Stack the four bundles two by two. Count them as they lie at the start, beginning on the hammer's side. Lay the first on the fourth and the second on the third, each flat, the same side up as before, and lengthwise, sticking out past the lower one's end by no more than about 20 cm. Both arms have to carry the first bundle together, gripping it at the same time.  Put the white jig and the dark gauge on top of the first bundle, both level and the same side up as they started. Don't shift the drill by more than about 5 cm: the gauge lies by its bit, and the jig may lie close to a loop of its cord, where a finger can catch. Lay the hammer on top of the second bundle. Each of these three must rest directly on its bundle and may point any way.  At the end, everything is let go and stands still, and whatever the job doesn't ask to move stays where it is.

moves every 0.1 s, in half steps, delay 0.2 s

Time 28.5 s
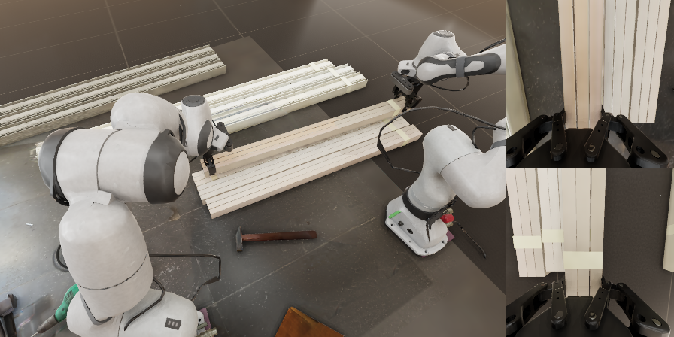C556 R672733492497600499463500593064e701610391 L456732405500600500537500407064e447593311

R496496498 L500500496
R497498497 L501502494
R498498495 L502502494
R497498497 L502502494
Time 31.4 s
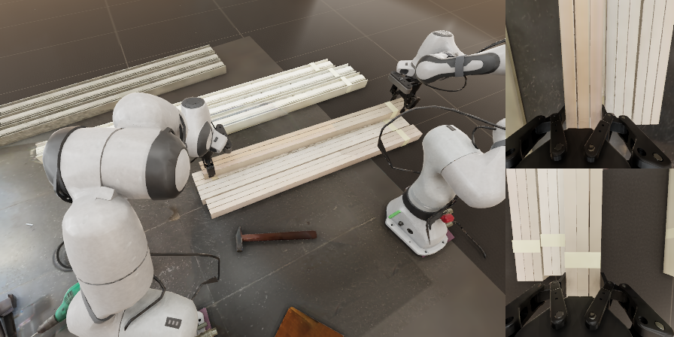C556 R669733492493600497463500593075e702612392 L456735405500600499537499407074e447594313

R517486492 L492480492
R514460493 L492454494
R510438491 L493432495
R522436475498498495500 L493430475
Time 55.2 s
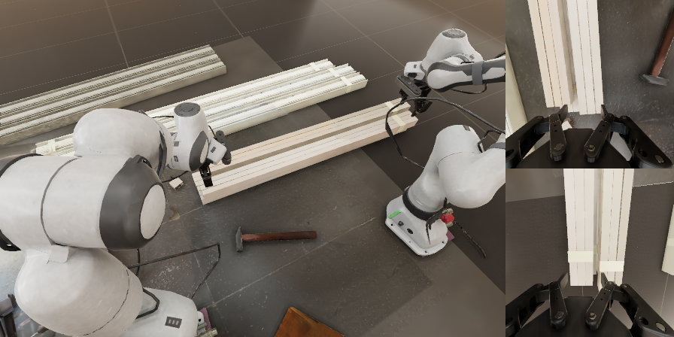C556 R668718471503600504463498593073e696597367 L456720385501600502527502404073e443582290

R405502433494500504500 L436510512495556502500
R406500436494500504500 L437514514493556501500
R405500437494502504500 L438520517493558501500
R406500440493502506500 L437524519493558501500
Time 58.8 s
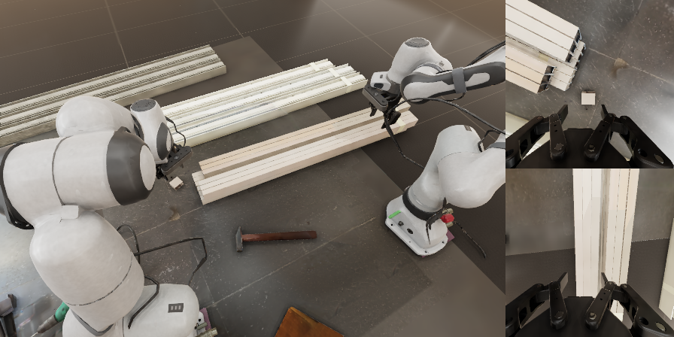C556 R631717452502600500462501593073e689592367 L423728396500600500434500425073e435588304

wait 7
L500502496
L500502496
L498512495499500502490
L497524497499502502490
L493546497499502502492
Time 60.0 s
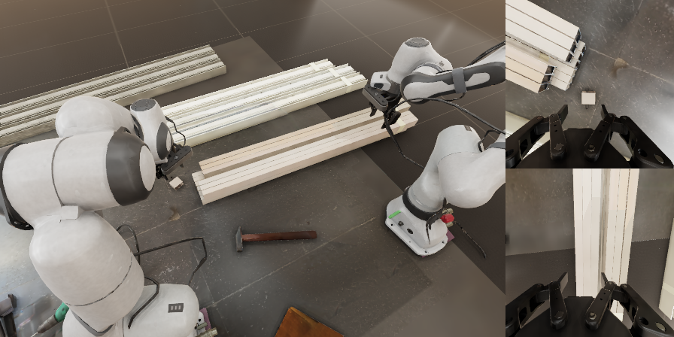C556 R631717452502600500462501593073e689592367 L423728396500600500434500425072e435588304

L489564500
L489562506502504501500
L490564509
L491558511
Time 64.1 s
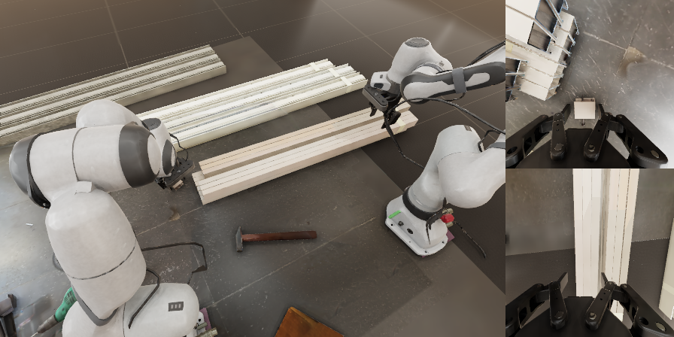C556 R631717452502600500462501593073e689592367 L422747395500600500432500427063e433596316

hold
hold
hold
L500500500500500500460
L500500500500500500460
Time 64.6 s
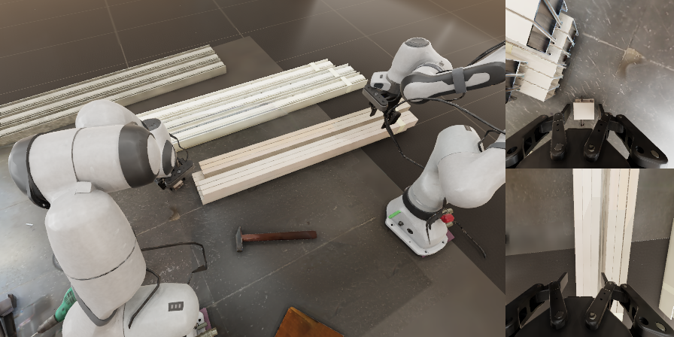C556 R631717452502600500462501593073e689592367 L422747395500600500432500427063e433596316

L500500500500500500460
L500500500500500500460
L500500500500500500460
L500502500500500500460
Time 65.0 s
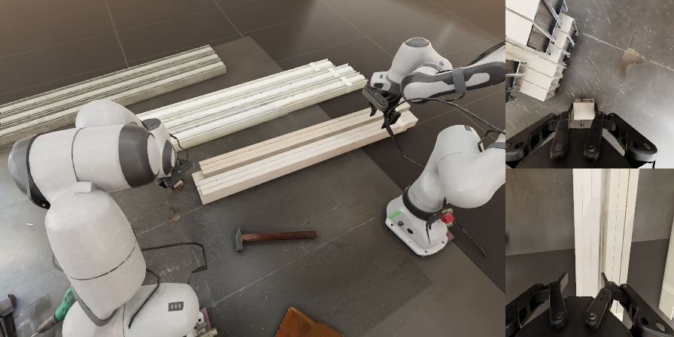C556 R631717452502600500462501593073e689592367 L422747395500600500432500426042e433596315

L499486502500500500460
L499472502500500500460
L500446500
L500422500
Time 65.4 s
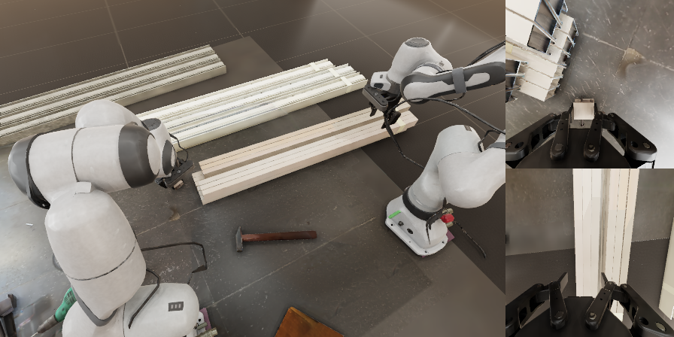C556 R631717452502600500462501593073e689592367 L422747395500600500432500426041e433595315

L501404498
L502396496
L511396496500494500490
L517400496500488500490
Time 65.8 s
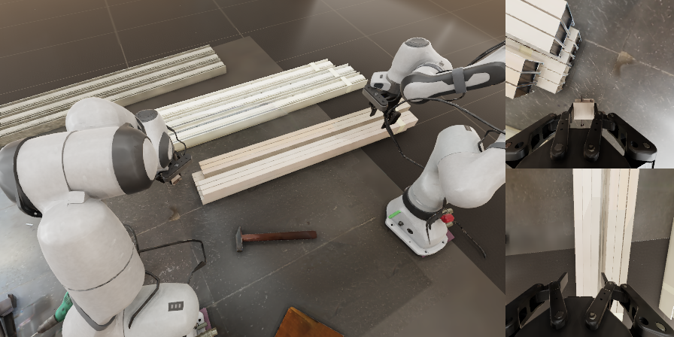C556 R631717452502600500462501593073e689592367 L422737396500600500432500426041e434591309

L536424502500474500490
L553446508500462500490
L566472513498452499490
L573490518498448499490
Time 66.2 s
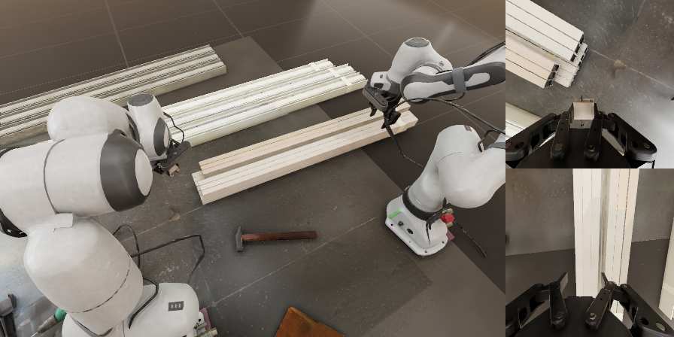C556 R631717452502600500462501593073e689592367 L424722396500600501439500421041e436586300

L573498523498446499490
L571498528498446499490
L569498532498446499490
L567498535500446500490
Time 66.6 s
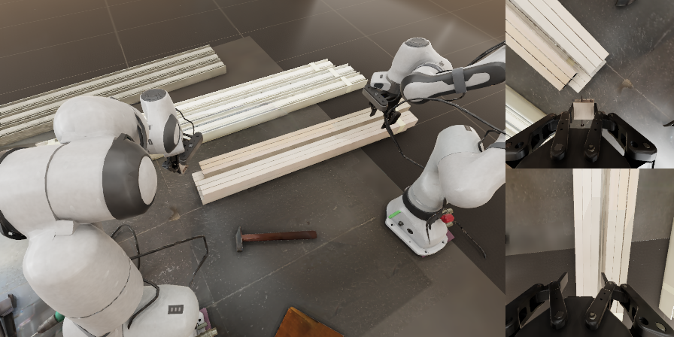C556 R631717452502600500462501593073e689592367 L434719397500600500462500407041e438585298

L569500538498446499490
L570504539498444499490
L570506541497444501490
L571508542497444501490
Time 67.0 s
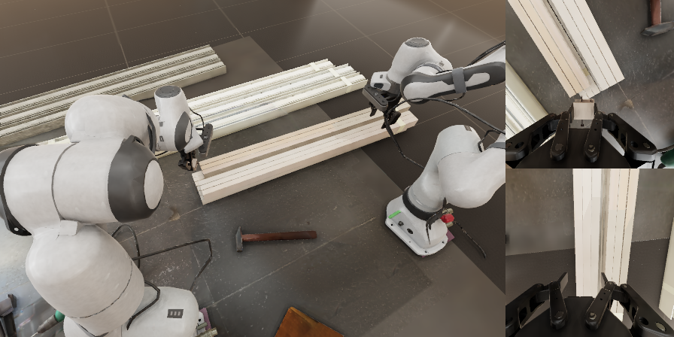C556 R631717452502600500462501593073e689592367 L443718399500600501490501400041e441585299

L571510542498446499490
L568512540498448499490
L550514535498462499490
L537524531498472499490
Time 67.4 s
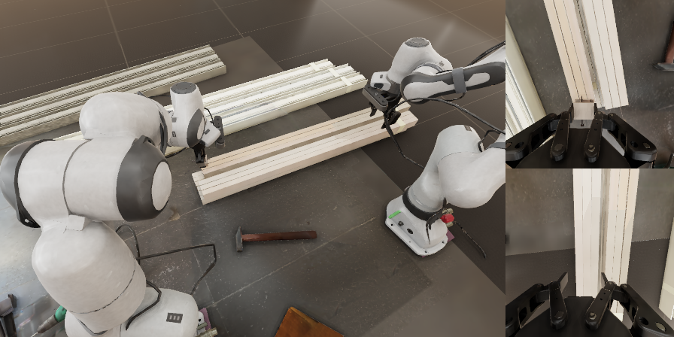C556 R631717452502600500462501593073e689592367 L453717402500600501519501402041e443586301

L527532529498480499490
L523536527498484499490
L519532528498490499490
L514530528
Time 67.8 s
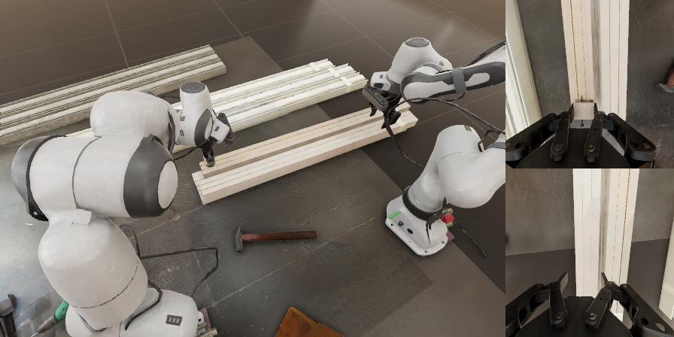C556 R631717452502600500462501593073e689592367 L458719403500600500534500406041e445588303

L512530527
L510530526
L510526526
L510528526
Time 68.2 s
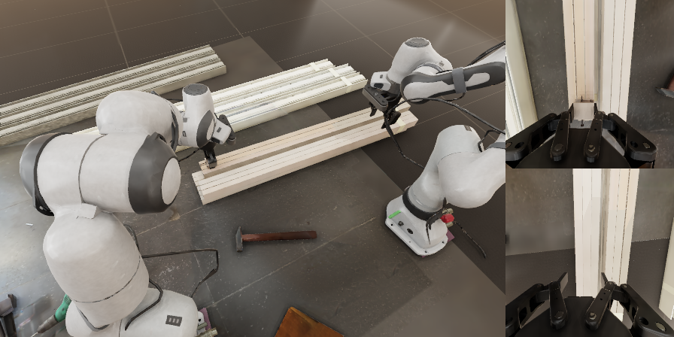C556 R631717452502600500462501593073e689592367 L459722403500600499537499407041e445589305

L510528526
L510528526
L510524526
L510518526
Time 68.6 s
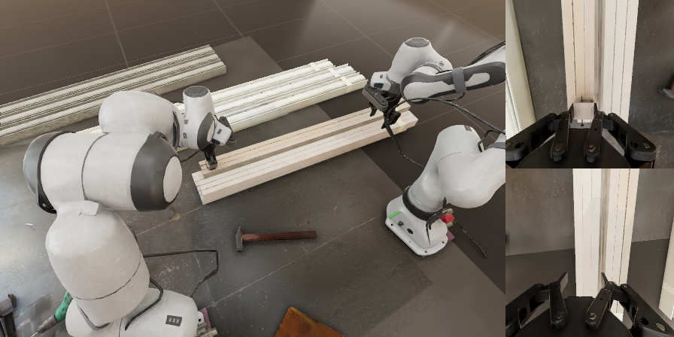C556 R631717452502600500462501593073e689592367 L459724403500600499537499407041e445590306

L510514526
L510512526
L509512524
L506510516
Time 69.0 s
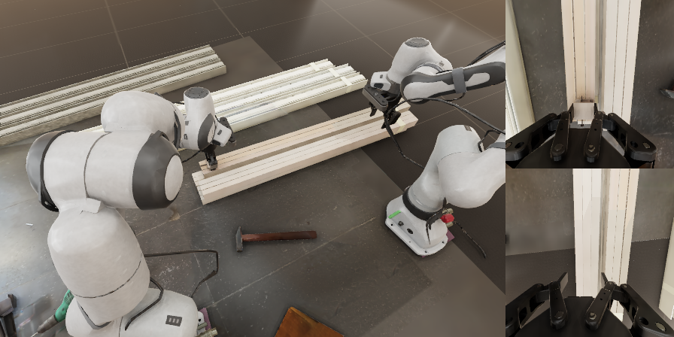C556 R631717452502600500462501593073e689592367 L460725404500600499537499407041e446590308

L502508510
L500502504
hold
hold
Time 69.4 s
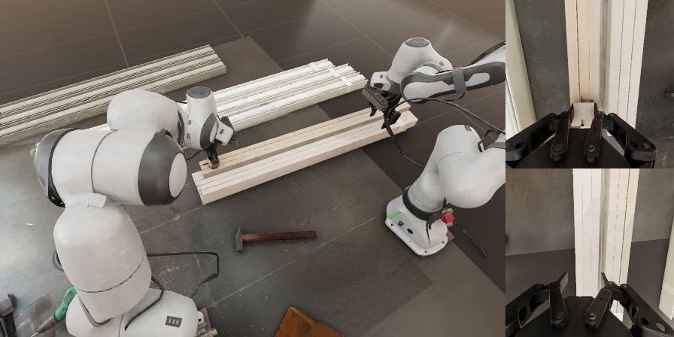C556 R631717452502600500462501593073e689592367 L461726406500600500537500407041e446592310

L500500496
L500500496
R478502486500500500483 L500500496500500500522
R454502470500502500483 L500500496500500500522
R431506453500504500486 L500500496500500500522
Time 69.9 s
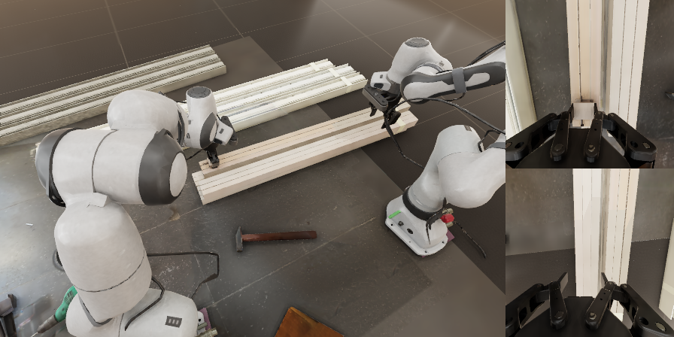C556 R631717452502600500462501593071e689592367 L460726407500600500537500407041e446592310

R415508440499508502500 L500498496500500500515
R410510435499510502500 L502498496500500500507
R408510435500510504500 L502480496
R410510435500512504500 L502460496
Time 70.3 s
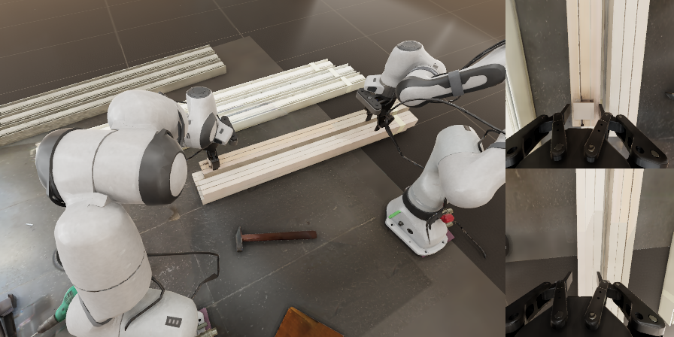C556 R623717447503600500462501592055e688591368 L460727407500600500537500407063e446592310

R412510436500512504500 L500444496
R412512436499512502500 L484428487498496499500
R415512435499512502500 L469420476498492499500
R417514436500512500500 L457418468497488501500
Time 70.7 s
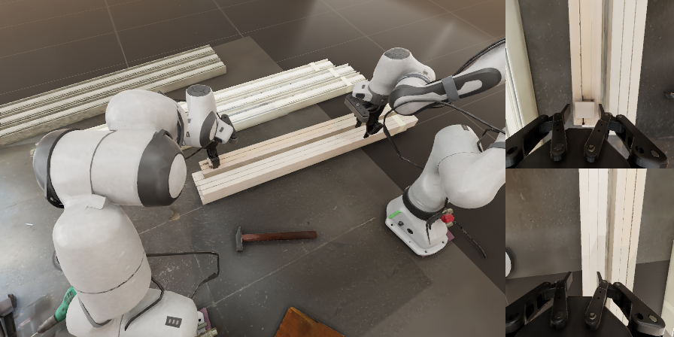C556 R610717438501600501464500593055e686590370 L461724407500600501537501407063e446591308

R418516437498512499500 L437440454497484501500
R420518437498512499500 L424464439497480501500
R422520438499512497500 L414484431497476501500
R422520438501512498500 L412494425496476498500
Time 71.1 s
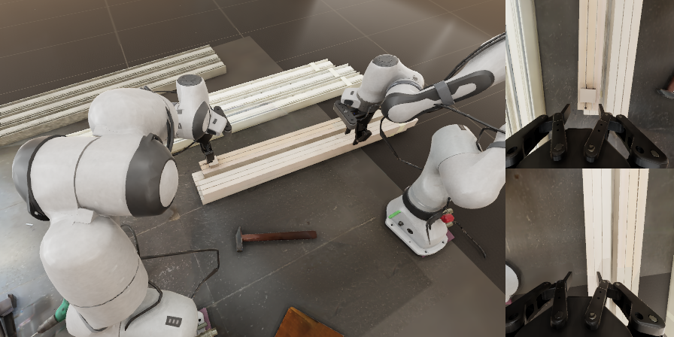C556 R598718429500600500467500594055e682589373 L455714406500600501543501410063e444587302

R425520437501512498500 L413494428498476499500
R425522435501512498500 L418492432501476498500
R428522434500512496500 L419492435503474499500
R428522434500512496500 L421492436503474499500
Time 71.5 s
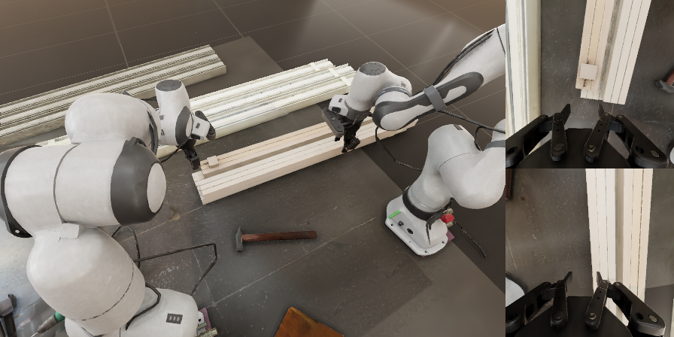C556 R586718420499600500469500595055e675586376 L441715397500600498553499415063e441585297

R427522436502512496500 L421492436502476501500
R427520442502512496500 L421492436502476501500
R426520444502512496500 L421492436504476502500
R428520445503512497500 L420492437504476502500
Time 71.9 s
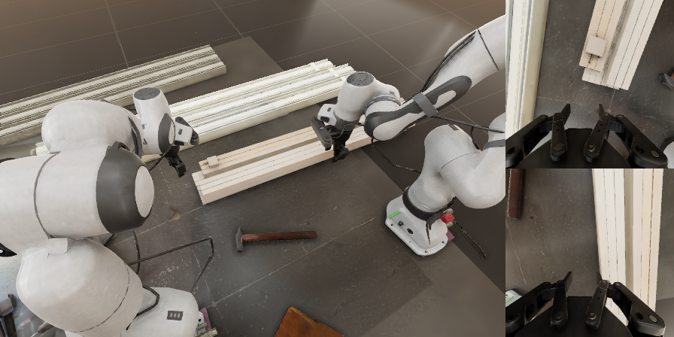C556 R575719409499600499472501596055e666584379 L428715390500600498564498423063e438583292

R428520445504512495500 L421492436504476502500
R429520443504512495500 L419492435504476502500
R429520443504512495500 L421492436504476502500
R427522442504514495500 L422492434503476503500
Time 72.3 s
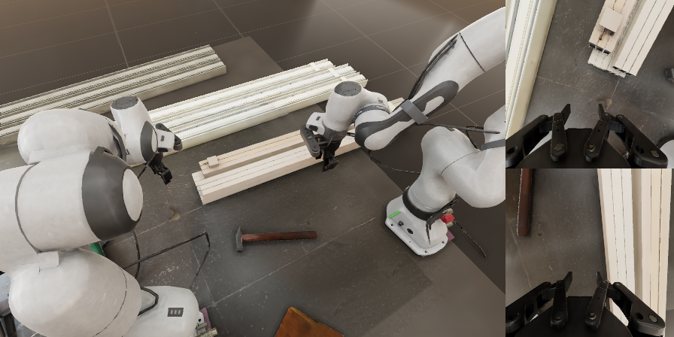C556 R564720399499600498475501597055e656582379 L416716382501600498573498432063e436581287

R428522441506514496500 L422492434501476503500
R429522443506512496500 L423492432501478503500
R429524441506512496500 L423492432503478503500
R429524441506512496500 L423492432503478503500
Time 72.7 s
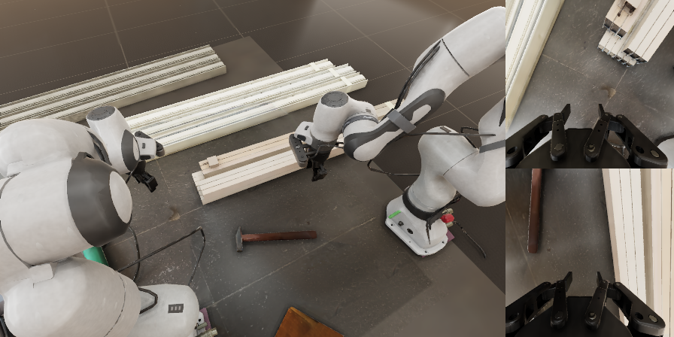C556 R554721388499600498478502597055e645580376 L404716373502600499582498442063e434580282

R431524442506512496500 L425492431502478505500
R429526441506512496500 L426492429502478505500
R430526440507512499500 L428492430502478505500
R430528440507512499500 L430492431501478503500
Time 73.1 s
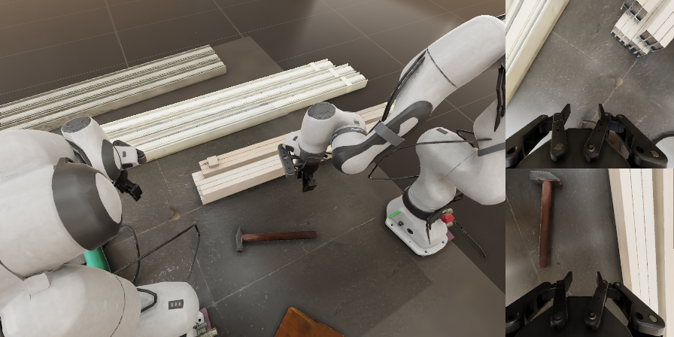C556 R544721378500600497480503598055e635580370 L392717364502600499588498453063e432580279

R432528440507512499500 L430494429501478503500
R433528439508514497500 L429494428501478503500
R433528439508514497500 L430494429502478505500
R434530437506512496500 L431494427502478505500
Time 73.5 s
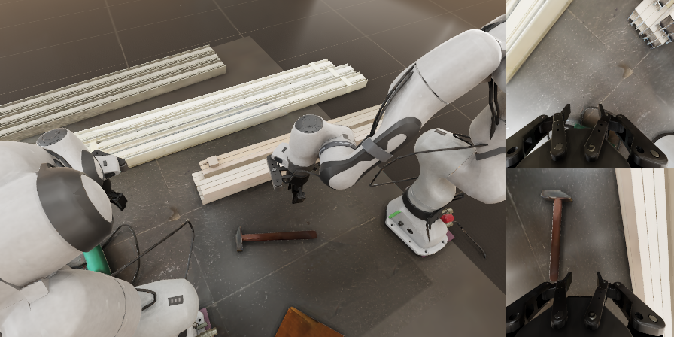C556 R534722366499600497483503599055e626581362 L380718354502600499593498464063e430579275

R434530435506512496500 L434492426500478504500
R436530436506512496500e430530440 L436492425501478503500
R439530435505514493500e433534443 L436492425501478503500
R441532434503514493500 L437492423500478504500
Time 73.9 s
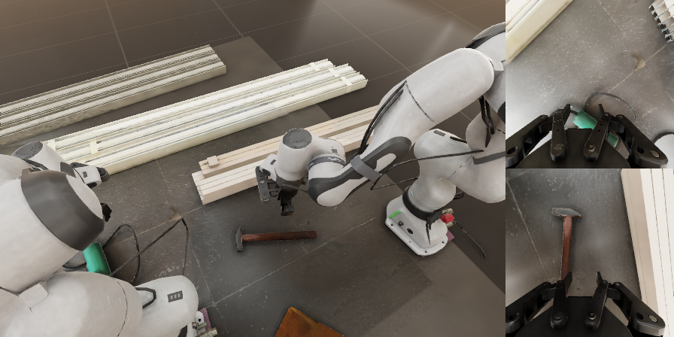C556 R524723355497600498486502599055e618583353 L370719344502600499597498476063e429579273

R442532436503514493500 L437494423500478504500
R449532446503512493500 L440494422500478504500
R455532452503512493500 L440494422501478503500
R463532460503512493500 L440494422500478504500
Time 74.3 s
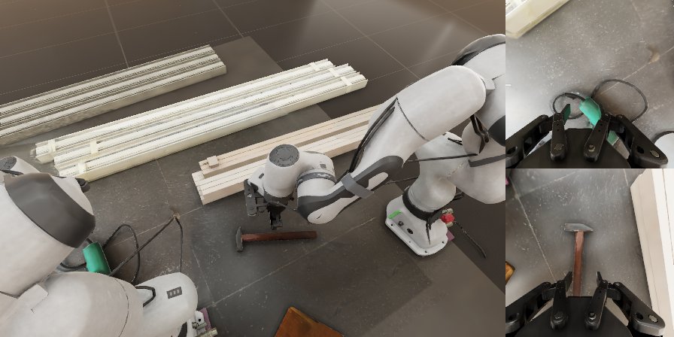C556 R515723344497600499488501599055e612586347 L359719333502600499599498489063e428579271

R476532475502510494500 L441496420500478504500
R488530486501510494500 L441496420500480504500
R500528496501508494500 L441498420500480504500
R504526500501508494500 L439498419498480504500
